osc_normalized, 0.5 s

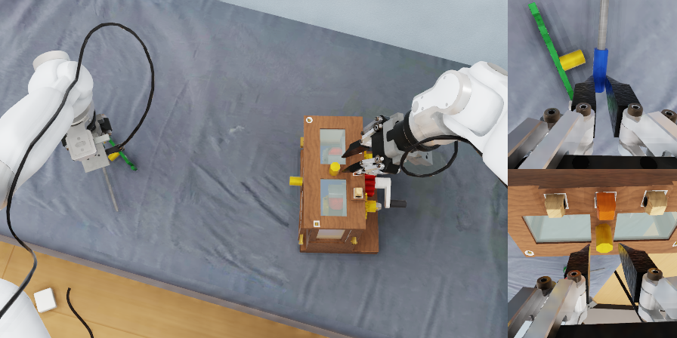R 521 22 235, -14 49 -86, -97 -26 1, 25. L 486 488 40, 3 0 -100, -60 80 -2, 10. Camera 85 59 1417, 31 9 -95, 27 -96 0

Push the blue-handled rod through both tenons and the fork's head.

[0.000, 0.000, 0.000, 0.000, 0.000, 0.000, 0.48, 0.004, -0.007, 0.099, -0.001, -0.001, -0.001, 1.00]
